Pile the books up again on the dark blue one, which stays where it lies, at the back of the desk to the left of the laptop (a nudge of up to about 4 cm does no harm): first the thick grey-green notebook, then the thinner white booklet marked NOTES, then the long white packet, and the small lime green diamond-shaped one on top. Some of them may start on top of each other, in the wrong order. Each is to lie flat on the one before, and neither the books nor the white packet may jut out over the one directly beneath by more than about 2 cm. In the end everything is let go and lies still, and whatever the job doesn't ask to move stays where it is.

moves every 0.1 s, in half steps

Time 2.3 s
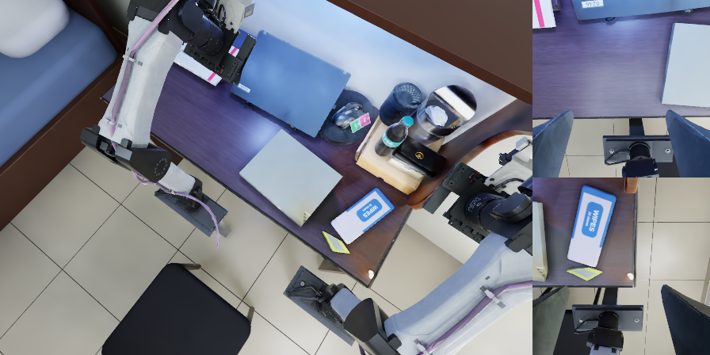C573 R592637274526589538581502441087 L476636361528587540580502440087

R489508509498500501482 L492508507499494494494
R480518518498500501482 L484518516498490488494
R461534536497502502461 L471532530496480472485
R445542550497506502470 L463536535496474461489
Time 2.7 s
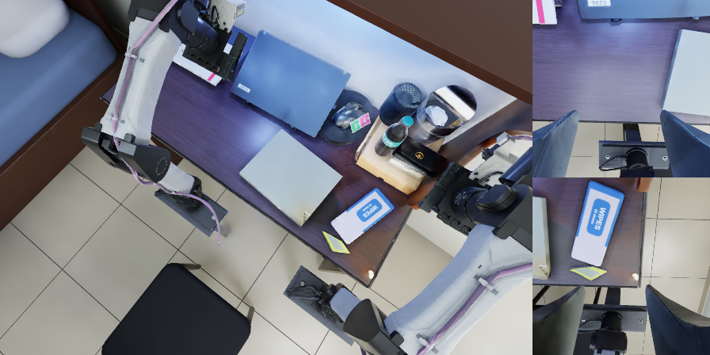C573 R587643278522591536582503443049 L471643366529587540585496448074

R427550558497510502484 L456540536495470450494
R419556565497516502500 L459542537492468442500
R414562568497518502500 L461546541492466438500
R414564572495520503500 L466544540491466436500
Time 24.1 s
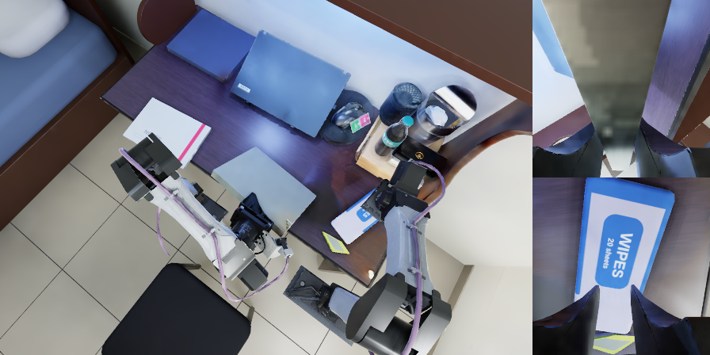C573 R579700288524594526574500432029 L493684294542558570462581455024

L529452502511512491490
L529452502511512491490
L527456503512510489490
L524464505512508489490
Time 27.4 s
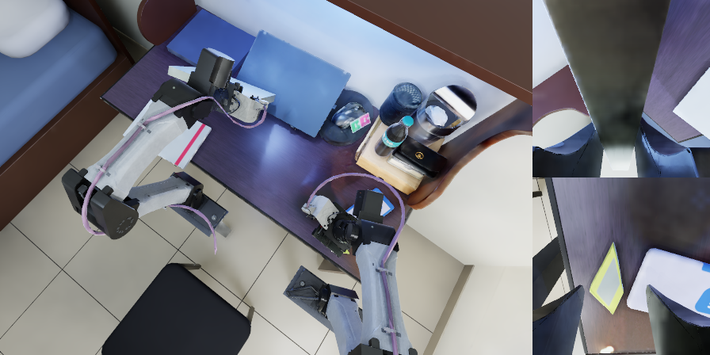C573 R548701268472593522561499579058 L468658367515574566470567432024

R474518471499470505500 L472470608511520475490
R478514473498480504500 L469464610516522472490
R478514473496488505500 L468460613520524470490
R480514472494492506500 L467458616523526471490
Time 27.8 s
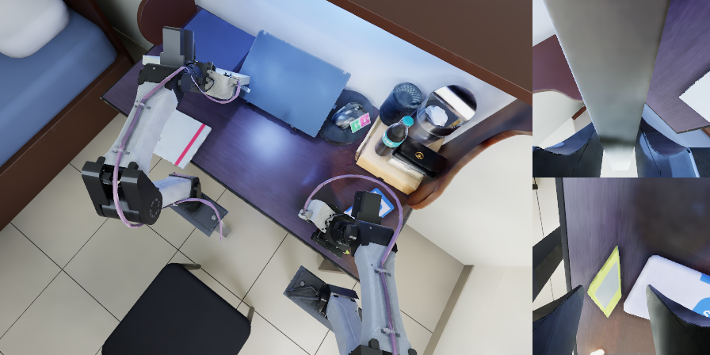C573 R547702268470593522553497585058 L448661382508574566479566428024

R481514474494494506500 L472458620525528472490
R482514473494494506500 L479458625529532474490
R486510480493496504500 L501466631533536474490
R491504489 L515472634538540474490
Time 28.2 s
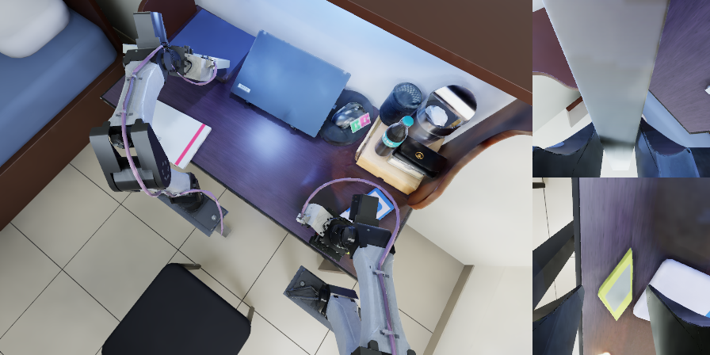C573 R546703265468593519551500586058 L429665400505571570484570430024

R494502494 L539482632538546474490
R498502497 L555488628538550474490
L573490620538552474490
L584488615541554474490
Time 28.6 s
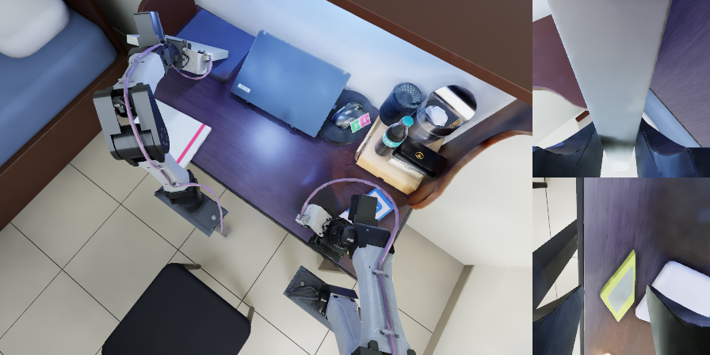C573 R545703265468593518550501586058 L427673416510565575481575437024

L590482605539554475490
L596490595534554476490
L592486576531552478490
L585488564526548481490
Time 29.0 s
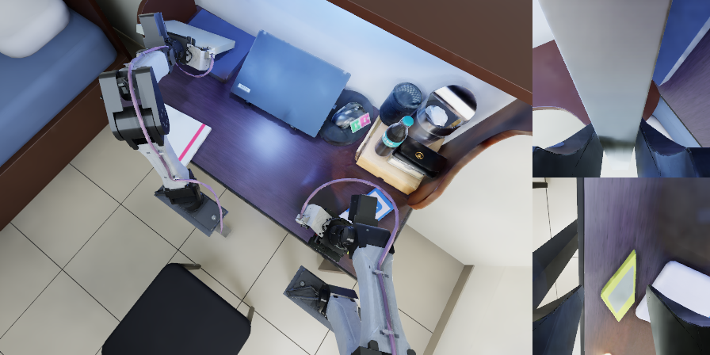C573 R545703265468593518550501586058 L429677428518557580478582447024

L579480545521542481490
L573474532517538481490
L572474526517536481490
L571472524517536481490
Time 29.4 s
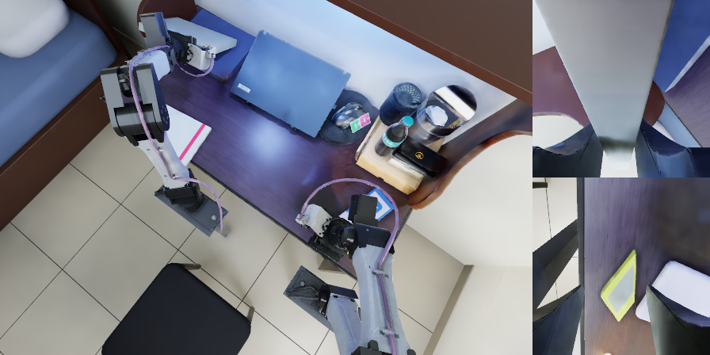C573 R545703265468593518550501586058 L430678430520556581477583449024

L571472524515536482490
L571472524515536482490
L568472519515536482490
L564472512513534483490
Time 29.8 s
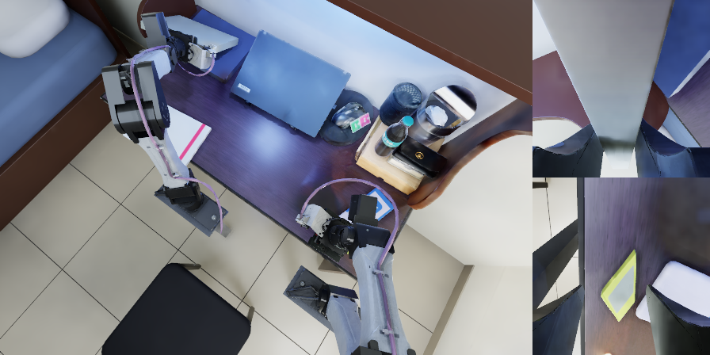C573 R545703265468593518550501586058 L431678432521554581477584450024

L564470507512532484490
L560470505512532484490
L558470504510530485490
L548470503510526485490
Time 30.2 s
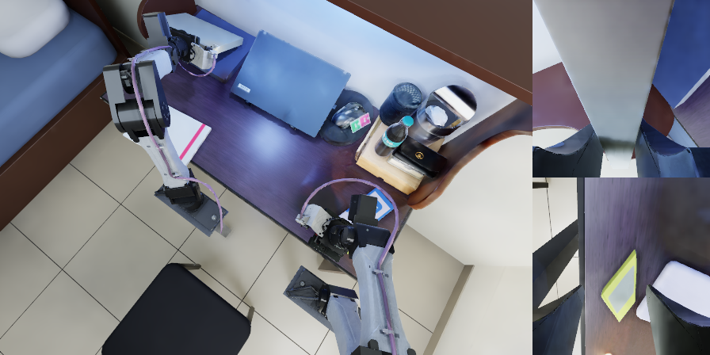C573 R545703265468593518550501586058 L435678433528552581476585453024

L538474501506520487490
L530478499506516490490
L522480499505512493490
L517486497503510494490
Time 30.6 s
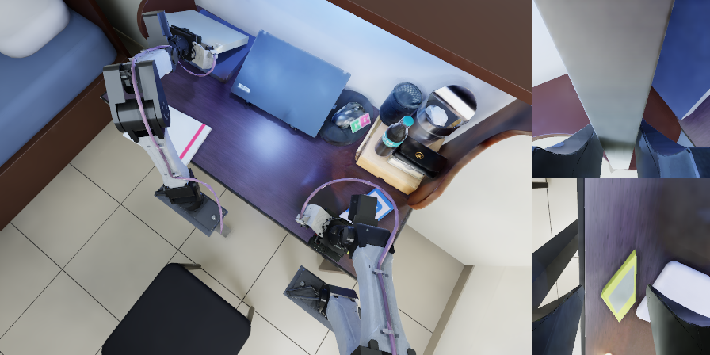C573 R545703265468593518550501586058 L438676433534550580476587456024

L511488499502506496490
L504488500
L500490500
L497492499
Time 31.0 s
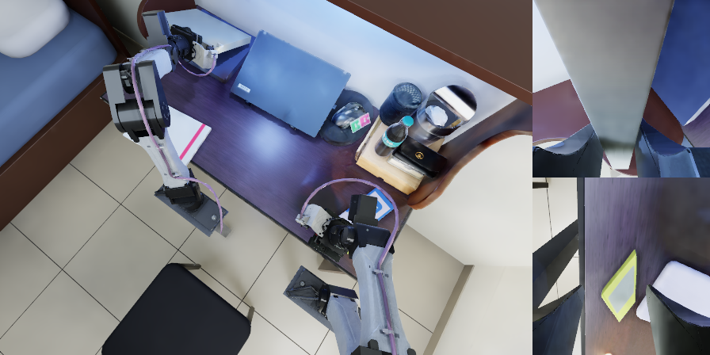C573 R545703265468593518550501586058 L439676433537549579477587457024

L497494499
L497494499
R499510498 L505504509504498500490
R497520495 L510514517509498499490
R497528490 L520534528511496499490
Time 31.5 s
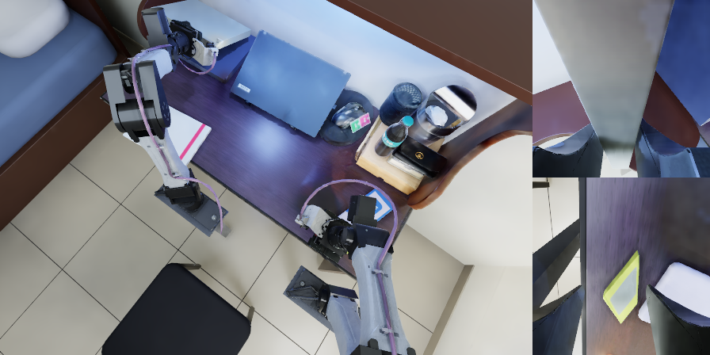C573 R545705264467593517550502586058 L440670436537541584475591467024

R498532492 L528572528504496495490
R500528496 L523612519493494492490
R500526496 L513632506485494490490
R501524497 L500628493482492492490
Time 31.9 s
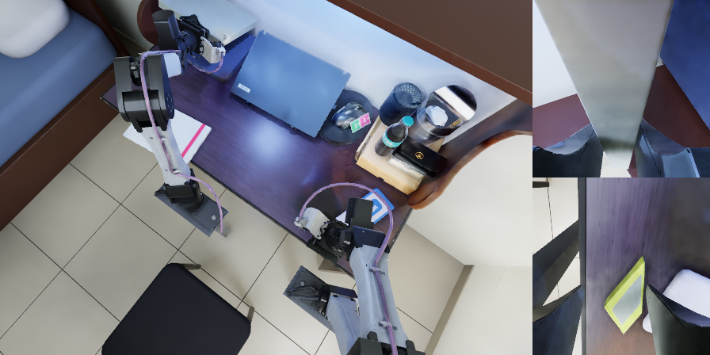C573 R544709263467593517550502586058 L445673442540531587476594477024

R502524499 L493618483483490491490
R501518497 L492608482479490496490
R501512497 L491604480475492501490
R502506499 L490610478466490508509
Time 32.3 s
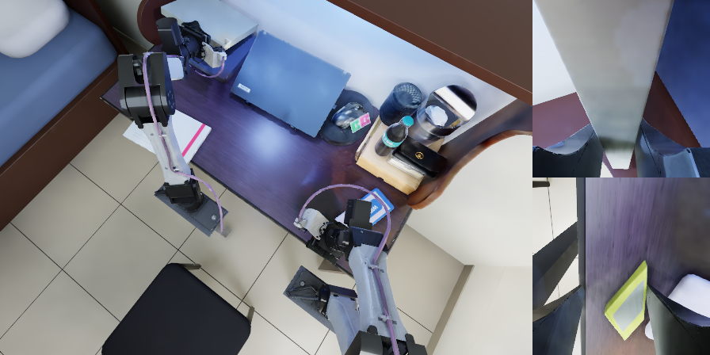C573 R544711263467593516550503586058 L445678442539532586478594475024

R503506501 L490616478460490514500
R503506501 L490612483458492519522
R503506501 L491596492463492524520
R502504499 L487600482463492524520
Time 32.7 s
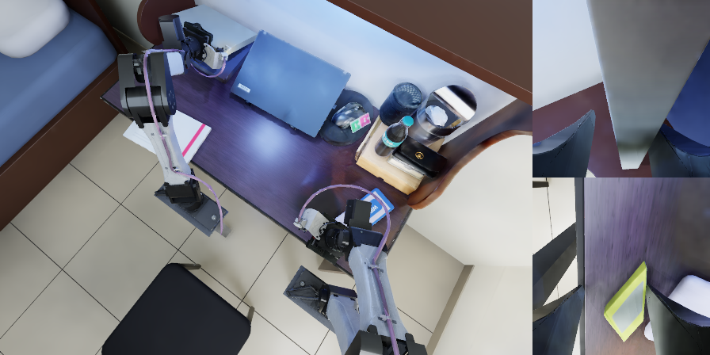C573 R544711263467593517550502586058 L445683442536545582473589464047

L484614468462492522508
L479614455466492517508
L475606448470492512500
L472602440474492510500
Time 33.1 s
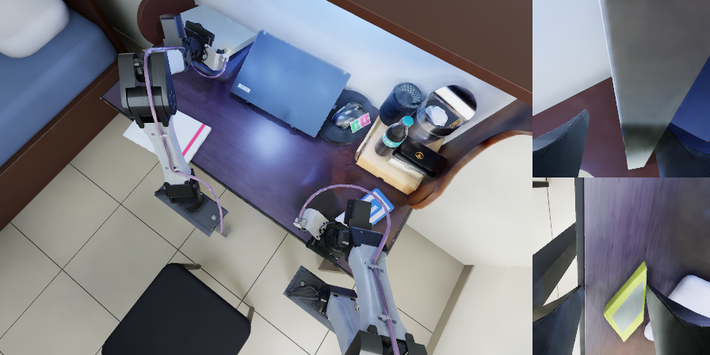C573 R544711263467593517550502586058 L445685441534549580467586461057

L468602428473490509500
L465598419472490507500
L458584418475490505500
L454576420477490504500
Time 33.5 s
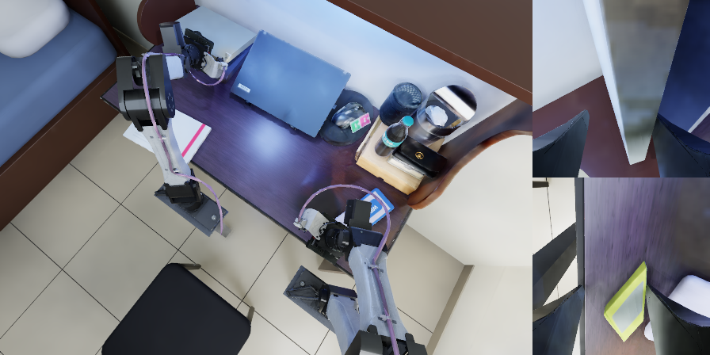C573 R544711263467593517550502586058 L443687435533551579466585459058

L455576422477492504500
L466580432475492505500
L474582443474492503500
L481584451476492502500
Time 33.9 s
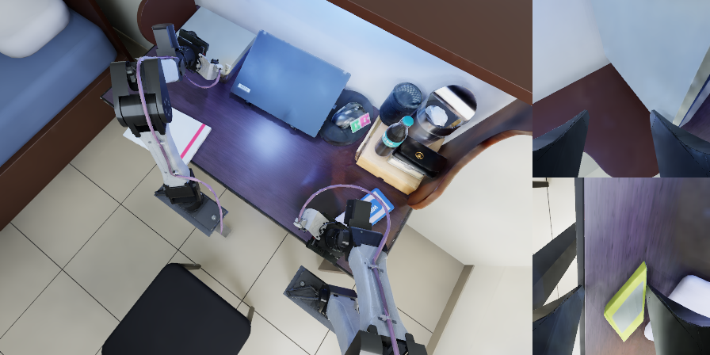C573 R544711263467593517550502586058 L440684433533549581465585462058

L483600450470492501500
L482622448465490499500
L481626446462490499500
L483620450465490499500
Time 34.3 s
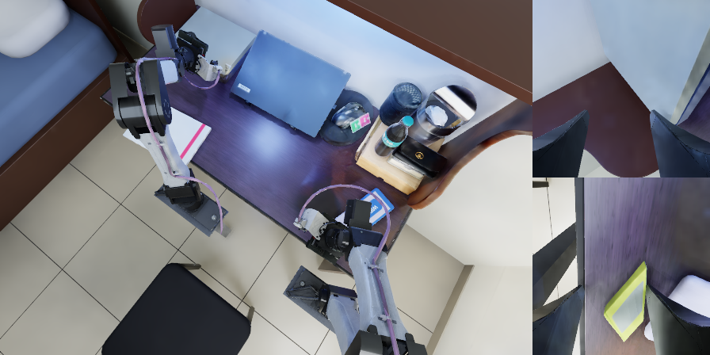C573 R544711263467593517550502586058 L439686431532551580465585460058

L486598460472492500500
L491572473479494500500
L496542484487496498500
L499518494
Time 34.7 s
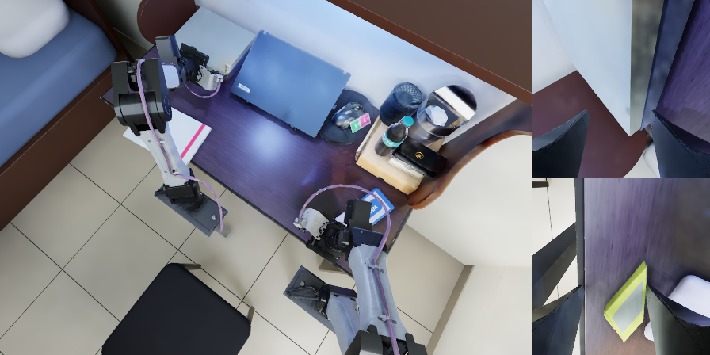C573 R544711263467593517550502586058 L438696427530559575465580451058

L501506497
L501506497
L502504499
hold
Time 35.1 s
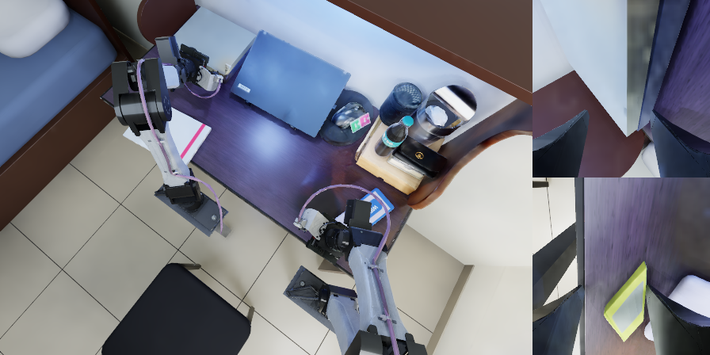C573 R544711263467593517550502586058 L438696426529559575466580451058

hold
hold
hold
R504498495 L496492489500498500500
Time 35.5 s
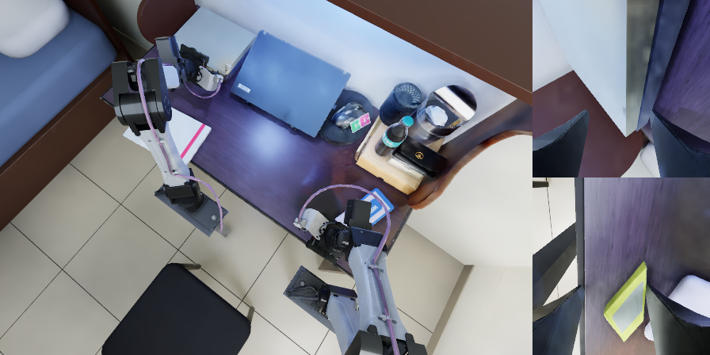C573 R544711263467593517550502586058 L438697426529559575467580450058

R509494492 L490486478500494500500
R517494490 L479460452501488502500
R524494489 L470424436505482501500
R525494488 L469378421511478503500
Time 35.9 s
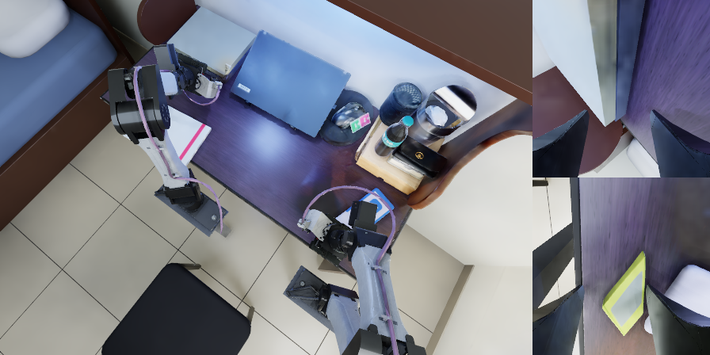C573 R547711262468593517552502586058 L435696416526564573470577443058

R525494488504494500500 L470362411513476502500
R517494493504494500500 L456390410504468491500
R505496497504494500500 L435422415495462482500
R500496500 L407470422481452467518
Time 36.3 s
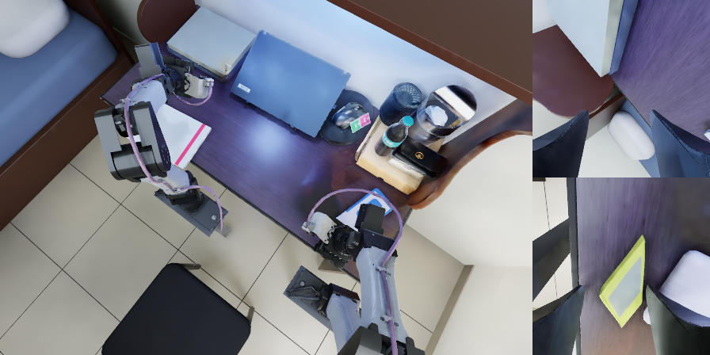C573 R550711261468593517551501586058 L426683399516566573486575435061

R499494498 L391496426475446457518
R499494498501498502468 L386490429477440444510
R499494498501498502468 L389466435486438439500
R498496501501500502482 L402454434493436435500
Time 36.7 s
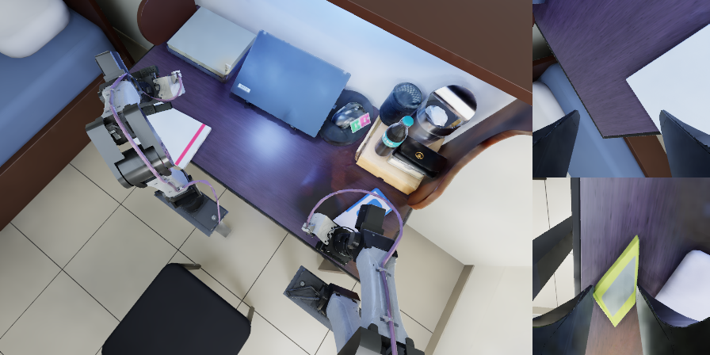C573 R550711260468593517550502587039 L405688381511578562533556424075

R499496503503500501488 L418456429495436431500
R499496503503500501488 L438460427496434429500
R499496503501500502488 L448460429499434429500
L461464432499436429500
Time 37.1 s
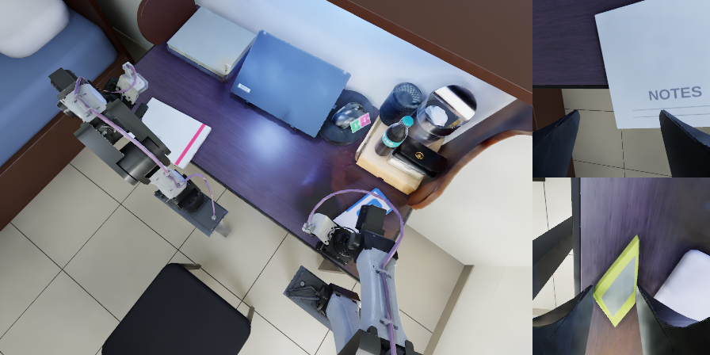C573 R550711260467593518550501587039 L394688362518579558579524443075

L468464436500436428500
L476468442502438427500
L481470446503438429500
L490476455502442427500
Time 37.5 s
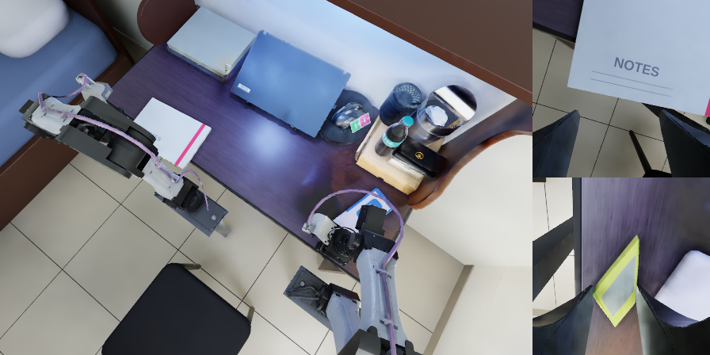C573 R549711260467593518550501587039 L392689347529574561596481478075

L496482461503444425500
L499492470502448423500
R502498503 L501500474502450423500
R502498503 L504506479501452421500
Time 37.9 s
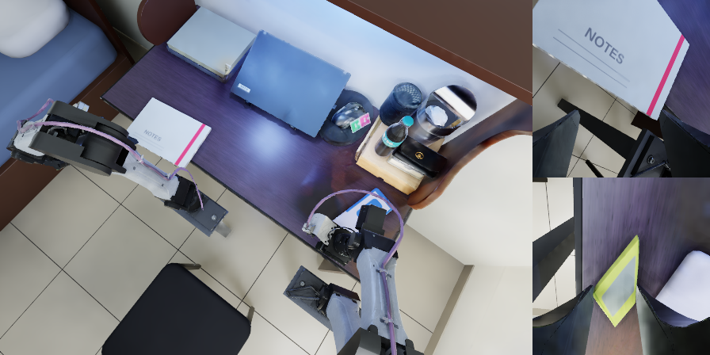C573 R549711260467593517550502587039 L395691338542562567581441505075

R502498503 L505510481499454422500
R502498503 L507514484499458427500
R502498503 L510516485499460429500
L513530490500466440500
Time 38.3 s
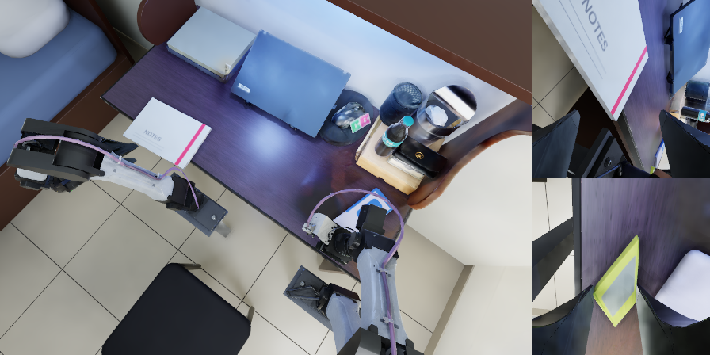C573 R550711260467593517550501587039 L400696333549542576537411525075

L515544494500472447500
L512564505501480465500
L507582512502486480500
L505568513503492489500
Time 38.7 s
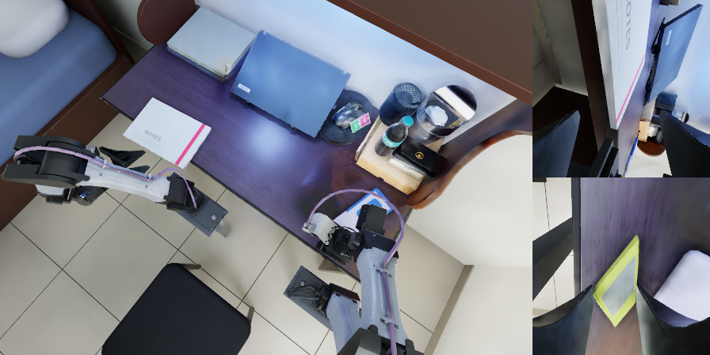C573 R550711260467593517550501587039 L403709332549533581515406529075

L503548514503494494500
L498522513
L496506509
L495500507
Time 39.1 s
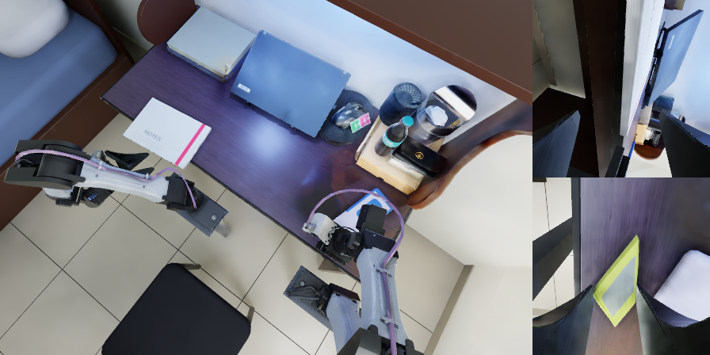C573 R550711260467593517550501587039 L404713333549531582512405530075

L495500507503498505500
L495500507
L495500507
L496498505
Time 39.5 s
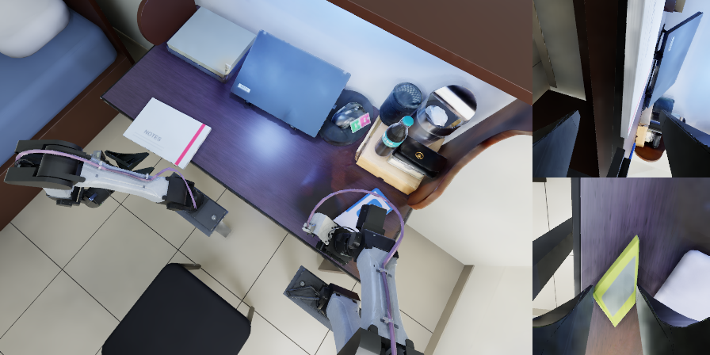C573 R550711260467593517550501587039 L403713333547531582512405529075

L498498504
hold
hold
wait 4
R500486500 L507498517
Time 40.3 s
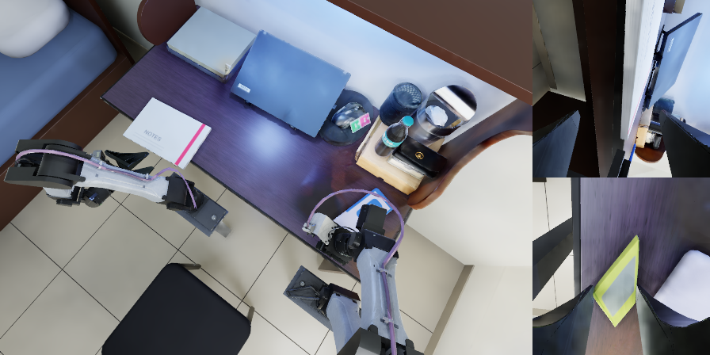C573 R550710260467593517550502587039 L404714334547531583513405529075

R501472502 L515498531
R506458510502512499490 L527494551
R511450519505522497490 L529488562
R517448525505544497490 L528484560499494489500
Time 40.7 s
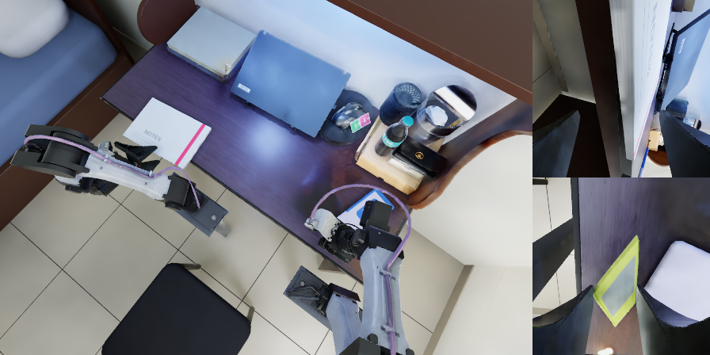C573 R550704262468593519554501584039 L408716342548533581520406527075

R522450527502560499490 L524480553497492486500
R533460530497576499490 L512476532497492486460
R540472530496586500490 L504470516496492484460
R547488530494592501490 L497466506499492489460
